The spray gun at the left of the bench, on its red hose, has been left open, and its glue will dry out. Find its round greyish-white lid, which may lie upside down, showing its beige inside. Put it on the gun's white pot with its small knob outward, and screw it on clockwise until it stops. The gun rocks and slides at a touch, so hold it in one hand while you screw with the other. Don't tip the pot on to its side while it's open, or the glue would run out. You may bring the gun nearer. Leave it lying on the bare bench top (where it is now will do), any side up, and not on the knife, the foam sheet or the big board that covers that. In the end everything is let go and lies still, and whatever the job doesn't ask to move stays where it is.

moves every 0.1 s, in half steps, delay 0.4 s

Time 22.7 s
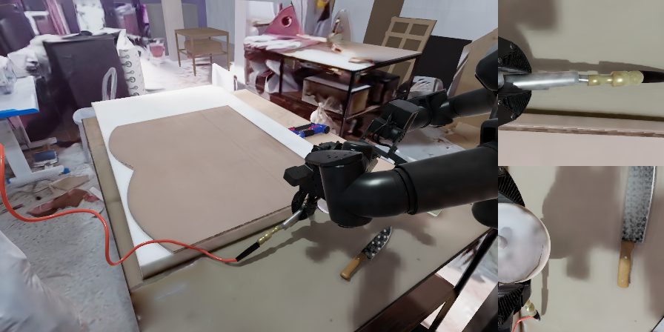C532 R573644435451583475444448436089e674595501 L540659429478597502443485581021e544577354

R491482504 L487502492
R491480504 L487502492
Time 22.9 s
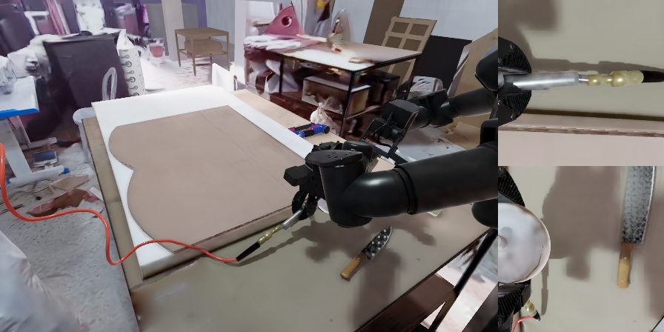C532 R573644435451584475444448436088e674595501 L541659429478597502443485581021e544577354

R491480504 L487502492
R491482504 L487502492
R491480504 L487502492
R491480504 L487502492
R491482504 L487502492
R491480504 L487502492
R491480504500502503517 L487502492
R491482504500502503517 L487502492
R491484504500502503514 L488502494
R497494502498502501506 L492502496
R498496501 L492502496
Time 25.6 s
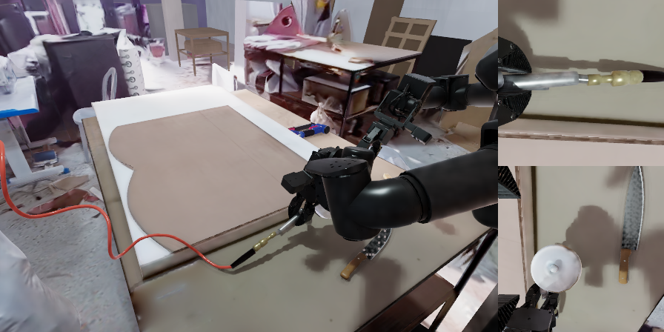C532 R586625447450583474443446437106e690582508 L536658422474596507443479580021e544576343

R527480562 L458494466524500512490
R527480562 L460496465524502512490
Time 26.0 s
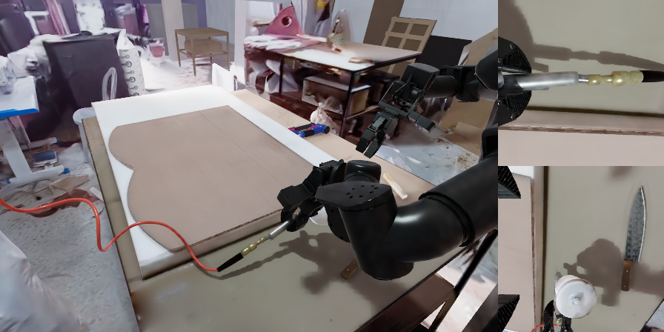C532 R592620458450583474444446437106e701574509 L528656414466591523447461575021e547575324

R514490537 L456494463525500514490
R502498513 L448496456529500516490
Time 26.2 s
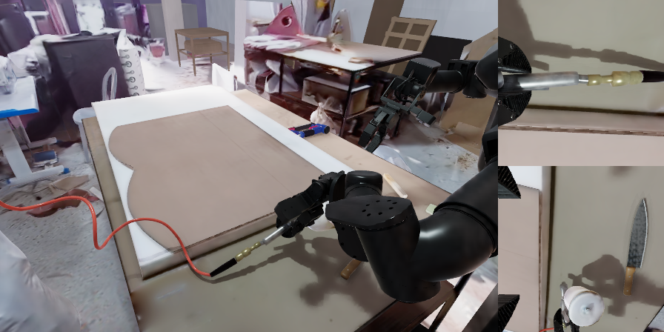C532 R595618464450583474444446437106e706569509 L524657410463587531449453572021e551574314

L453496460522500514490
L457500457519500513490
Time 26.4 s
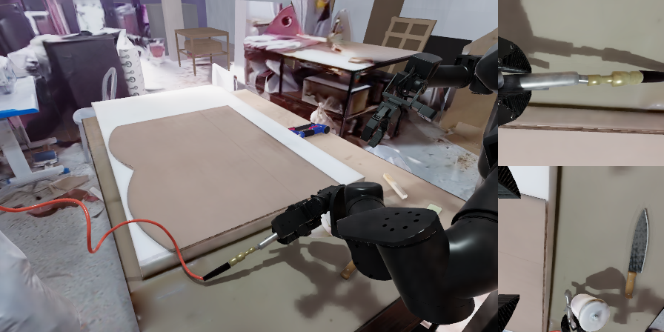C532 R598617468450583474444446437106e710567508 L521657406460584537451447569021e554573308

L452500458525500514490
L452500458519498513490
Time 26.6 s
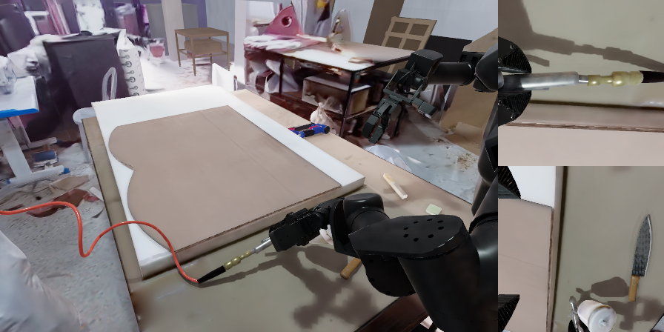C532 R600616472450583475443447437106e712564508 L517658401456577547455436563021e559569301

L459498463517500513490
L465494476520502510490
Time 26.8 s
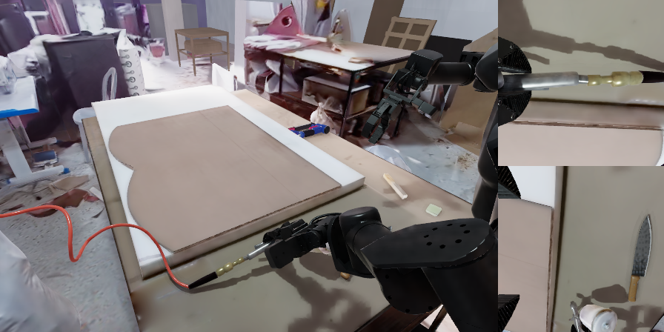C532 R600615472450583475443447437106e712564508 L513659397453571552458430558021e562566296

L464496471514498509490
L469498478513498511490
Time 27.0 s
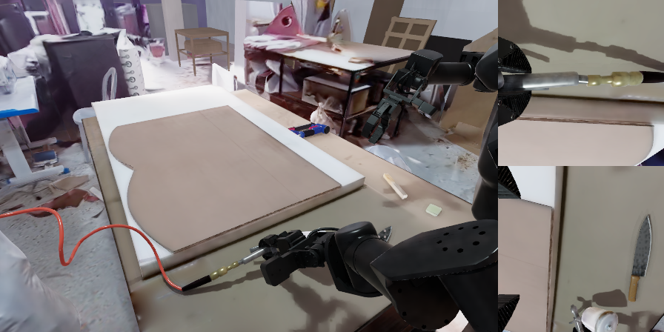C532 R600615472450583475443447437106e712564508 L510659394451566558461425553021e564565294

L477498489514500509490
L482498496511500505490
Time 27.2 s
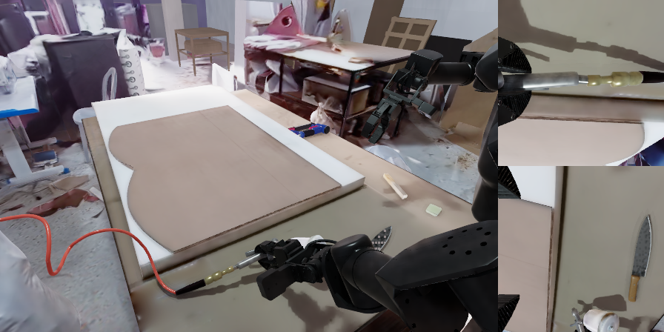C532 R600616473450583475443447437106e712564508 L506660389449559563465419547021e565564293

L487498502508500504490
L489498508509500506490
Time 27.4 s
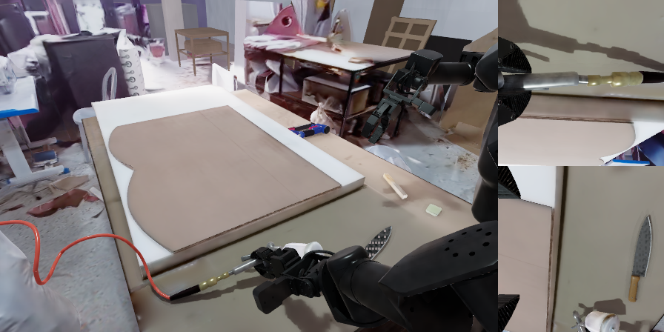C532 R600616473450583475443447437106e712564508 L504661386447555565467416544021e565564292

L491498509509500506490
L490498507506500505490
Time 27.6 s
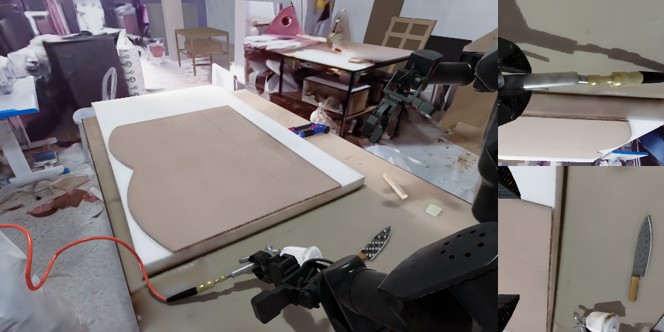C532 R600616473450583475443447437106e712564508 L503662384446552567468414541021e565565293

L489498508507500507490
L490500507506500505490
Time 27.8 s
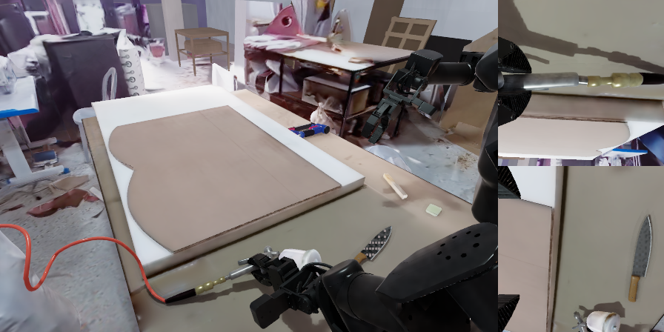C532 R600616473450583475443447437106e712564508 L502663383446550568469413539021e565565293

L494498505
L495496504
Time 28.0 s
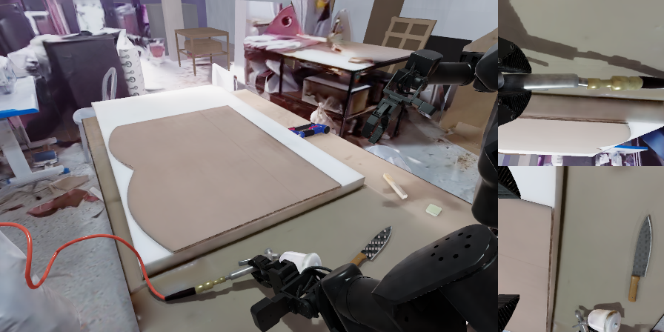C532 R600616473450583475443447437106e712564508 L502665383446548569470412537021e564567294

L495496504
L495496504
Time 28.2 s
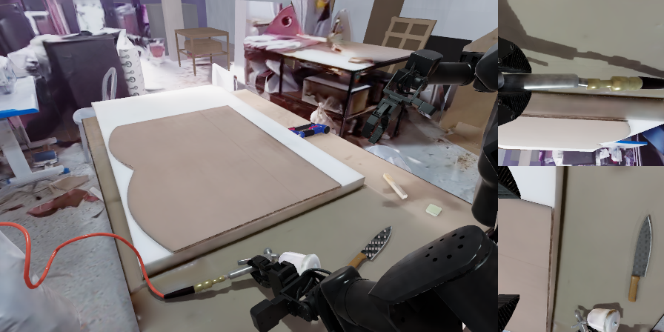C532 R600616473450583475443447437106e712564508 L502665384445545570472411535021e564568295

L495496504
L495496504
